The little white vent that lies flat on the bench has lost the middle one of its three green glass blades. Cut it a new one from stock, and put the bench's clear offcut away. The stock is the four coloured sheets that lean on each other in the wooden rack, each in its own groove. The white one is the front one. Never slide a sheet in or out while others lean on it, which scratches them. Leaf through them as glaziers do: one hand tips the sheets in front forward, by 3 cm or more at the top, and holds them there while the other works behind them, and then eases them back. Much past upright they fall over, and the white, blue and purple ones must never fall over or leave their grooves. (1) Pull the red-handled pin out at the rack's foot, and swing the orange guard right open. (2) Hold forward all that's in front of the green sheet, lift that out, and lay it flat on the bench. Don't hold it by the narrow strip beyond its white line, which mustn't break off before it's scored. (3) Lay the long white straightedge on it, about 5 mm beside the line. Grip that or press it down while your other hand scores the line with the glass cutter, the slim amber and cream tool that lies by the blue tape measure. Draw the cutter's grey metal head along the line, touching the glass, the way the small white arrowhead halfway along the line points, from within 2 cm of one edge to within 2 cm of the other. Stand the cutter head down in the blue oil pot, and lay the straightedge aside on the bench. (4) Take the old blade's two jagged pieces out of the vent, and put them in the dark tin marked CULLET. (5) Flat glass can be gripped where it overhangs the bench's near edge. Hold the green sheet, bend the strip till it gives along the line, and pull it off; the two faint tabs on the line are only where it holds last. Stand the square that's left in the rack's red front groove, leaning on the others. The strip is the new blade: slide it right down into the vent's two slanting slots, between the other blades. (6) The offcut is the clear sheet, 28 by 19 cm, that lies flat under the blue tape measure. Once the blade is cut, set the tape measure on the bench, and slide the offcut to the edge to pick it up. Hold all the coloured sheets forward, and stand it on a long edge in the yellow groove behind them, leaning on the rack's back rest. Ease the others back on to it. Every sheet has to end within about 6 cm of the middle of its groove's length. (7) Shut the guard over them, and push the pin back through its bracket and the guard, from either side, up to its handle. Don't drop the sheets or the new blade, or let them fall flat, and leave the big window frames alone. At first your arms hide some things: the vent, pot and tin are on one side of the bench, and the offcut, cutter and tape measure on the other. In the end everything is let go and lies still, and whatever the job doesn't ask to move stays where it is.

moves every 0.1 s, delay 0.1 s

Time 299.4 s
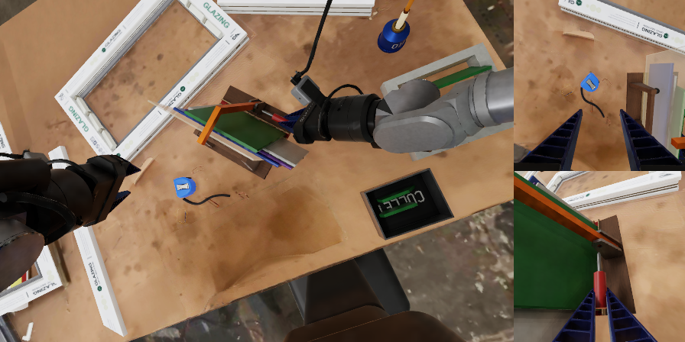C577 R482657292419555522546537581015e581566269 L413612254484596522549488586051e396543180

hold
hold
R498501501
R495501502499499500490
R494501503
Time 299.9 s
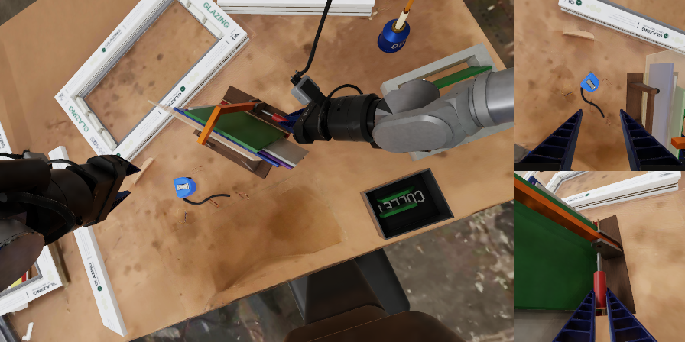C577 R482657292419555521546537581015e582567269 L413612254484596522549488586051e396543180

R495500504
R494501503
R494501503499500499490
R494500504
